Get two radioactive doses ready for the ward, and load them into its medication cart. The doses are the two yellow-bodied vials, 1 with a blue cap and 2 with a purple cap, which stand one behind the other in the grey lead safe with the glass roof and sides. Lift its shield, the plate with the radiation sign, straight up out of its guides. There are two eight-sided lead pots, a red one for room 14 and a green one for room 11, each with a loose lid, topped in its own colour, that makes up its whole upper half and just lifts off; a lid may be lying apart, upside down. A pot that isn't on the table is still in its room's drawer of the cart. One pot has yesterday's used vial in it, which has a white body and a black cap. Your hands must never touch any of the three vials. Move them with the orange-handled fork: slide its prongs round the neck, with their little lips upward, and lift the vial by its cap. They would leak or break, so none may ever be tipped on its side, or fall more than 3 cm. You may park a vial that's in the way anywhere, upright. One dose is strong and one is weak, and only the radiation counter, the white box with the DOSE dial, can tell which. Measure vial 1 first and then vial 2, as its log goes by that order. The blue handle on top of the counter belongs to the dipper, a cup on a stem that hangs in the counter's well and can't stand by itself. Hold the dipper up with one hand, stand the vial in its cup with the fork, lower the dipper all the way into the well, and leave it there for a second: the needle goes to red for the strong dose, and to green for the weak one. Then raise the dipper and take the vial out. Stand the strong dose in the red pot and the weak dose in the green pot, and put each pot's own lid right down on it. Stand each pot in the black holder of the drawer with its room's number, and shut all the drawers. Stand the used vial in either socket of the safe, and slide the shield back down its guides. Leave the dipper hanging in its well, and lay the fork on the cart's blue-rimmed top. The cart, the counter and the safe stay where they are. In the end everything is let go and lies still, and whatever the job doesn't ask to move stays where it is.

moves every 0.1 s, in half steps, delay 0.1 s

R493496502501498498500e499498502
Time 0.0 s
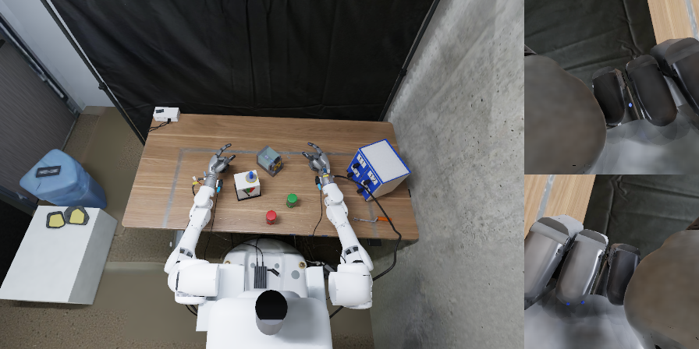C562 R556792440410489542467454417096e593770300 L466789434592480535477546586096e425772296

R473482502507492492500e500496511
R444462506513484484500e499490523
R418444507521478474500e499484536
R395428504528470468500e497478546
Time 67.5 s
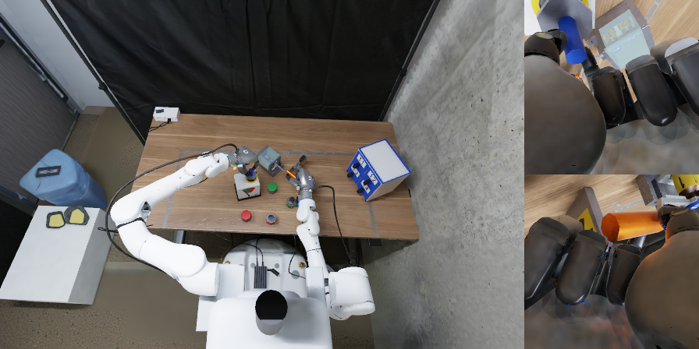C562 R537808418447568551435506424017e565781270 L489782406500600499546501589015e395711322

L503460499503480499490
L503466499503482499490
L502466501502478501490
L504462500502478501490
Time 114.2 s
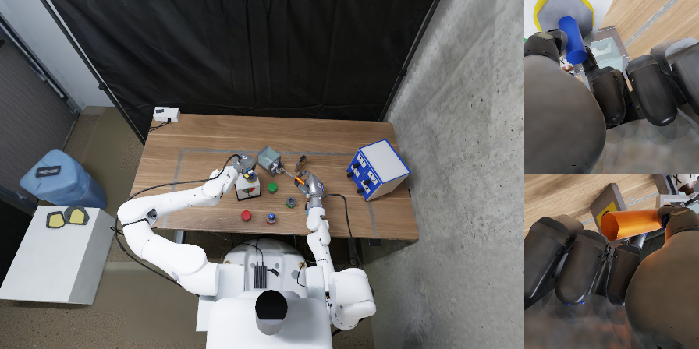C562 R547806409446566553435507424016e571780260 L489789405500600501511499599015e397717323

R493500508
R496500505
hold
hold
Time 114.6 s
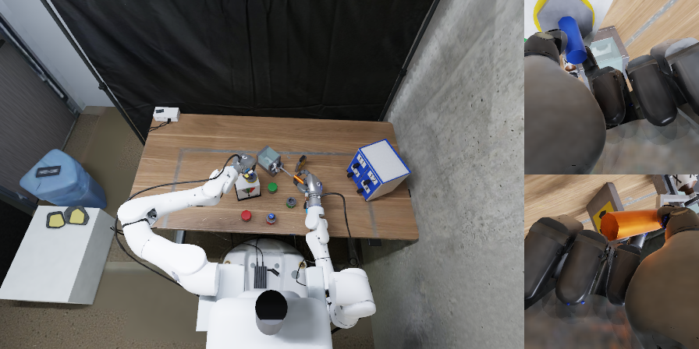C562 R546806411446566553435507424016e571780261 L489789405500600501511499599015e397717323

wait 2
R483500517
R469502531502502501490
R471498525
R474496522
R476498523
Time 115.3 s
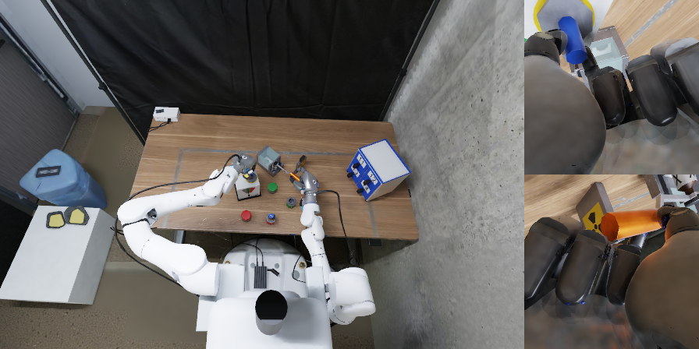C562 R541807414446565554434507425016e568780265 L489789405500600501511499599015e397717323

R473498524
R483498517
R492500510
R496508505
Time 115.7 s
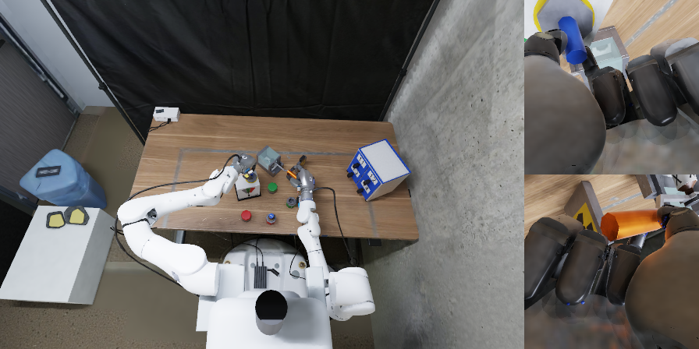C562 R537807418446565554434508425016e566781269 L489789405500600501511499599015e397717323

R497514501
R498512499
R498512499
R500512500
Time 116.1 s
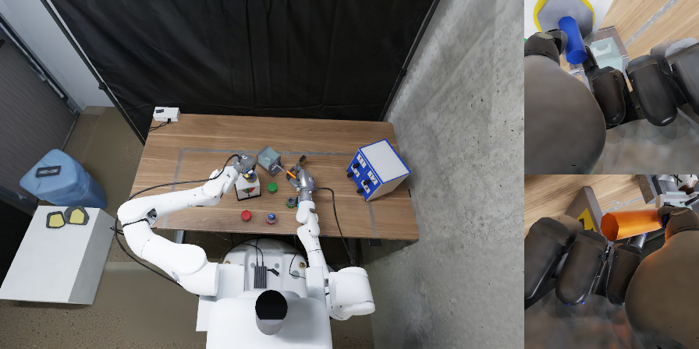C562 R537809418446565554434508425016e566781270 L489789405500600501511499599015e397717323

R500516500
R500514500
R502510501
hold
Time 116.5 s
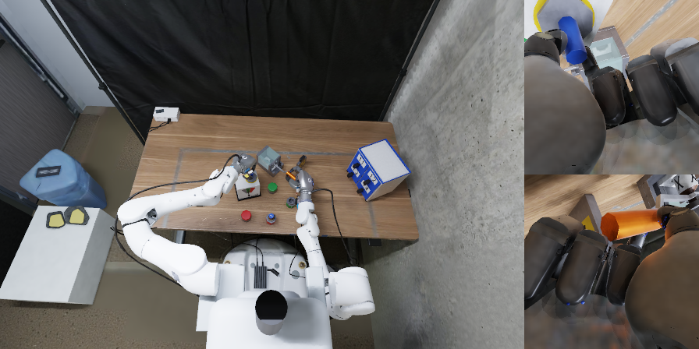C562 R537811418446565554434508425016e566781270 L489789405500600501511499599015e397717323

hold
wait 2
R523500479 L500496500
R546500460 L500492500
R540504464 L500492500
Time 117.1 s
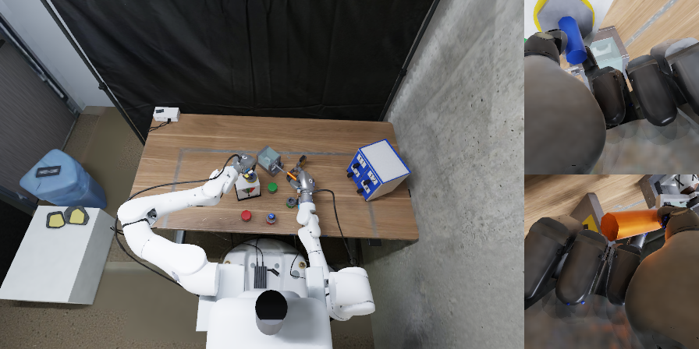C562 R539811417446564554434508425016e567781268 L489789405500600501511499599015e397717323

R541508460 L499488502
R544502453 L501482503
R541506462 L501482503
R527494459499492497490 L502470505
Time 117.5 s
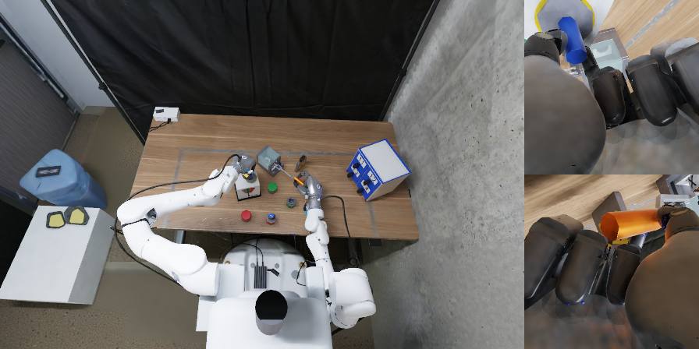C562 R548811409446565554434508425016e572780260 L488789405500600500510500599015e397716323

R520474450498482499490 L503458508
R502454462501472498490 L505446508
R476446478501464498490 L505440508
R461436491501462498490 L505436510
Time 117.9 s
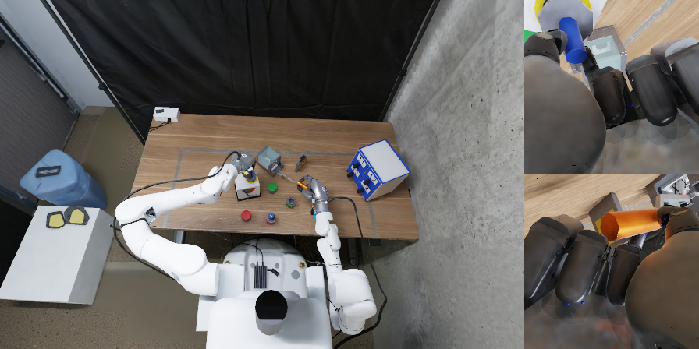C562 R549807402440565547443507418016e579778255 L488785405500600499510501599015e397715323

R461432495503464497490 L505434510
R458430498503462497490 L505432510
R458432498503462499490 L505432510
R471446502503472497490 L503444510
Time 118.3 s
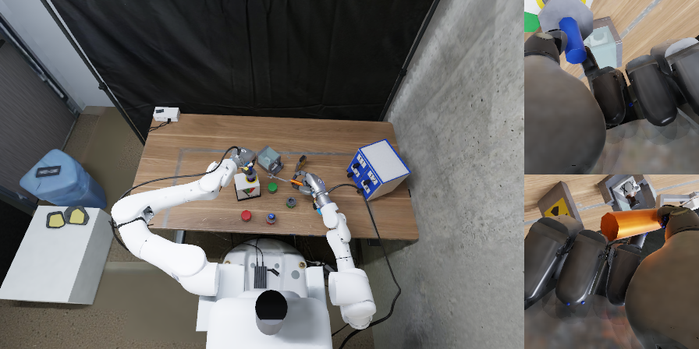C562 R540795400429565528468506406016e588777260 L488776404500600498510502599015e396711323

R484464502503482497490 L503458510
R489480502501488498490 L503468510
R491484501500492500490 L503470510
R491486501500492500490 L501472509
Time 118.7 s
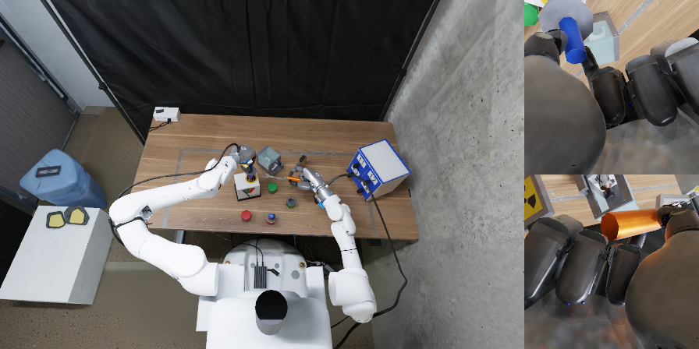C562 R535787400426565518483508402016e593776267 L489771404500600498511502599015e395709323

R490488498500492500490 L501472509
R492488499500492500490 L503472508
R490488498500492500490 L503472508
R494492500 L503476508
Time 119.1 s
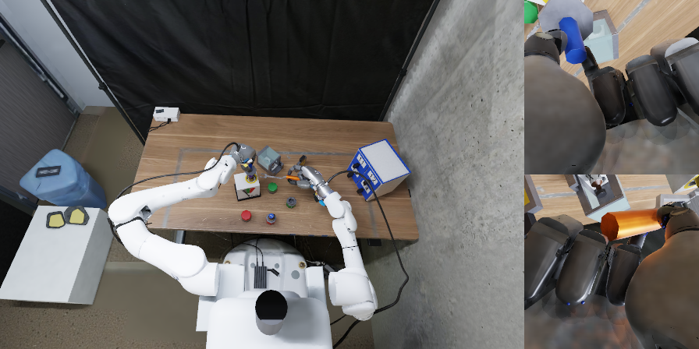C562 R533784399425565514488508401016e594776270 L488769404500600498510502599015e395708323

R496498500 L503480508
L502482507
L501482509
L503482510
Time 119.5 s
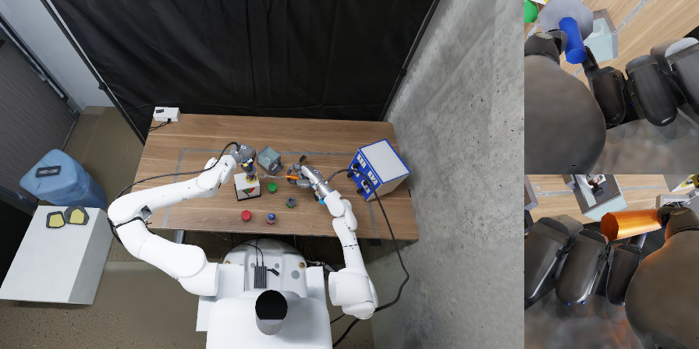C562 R533783400425565513489508401016e595775271 L488769404500600499510501599015e395708322

L502486507
L500490504
L500492504
L500494504
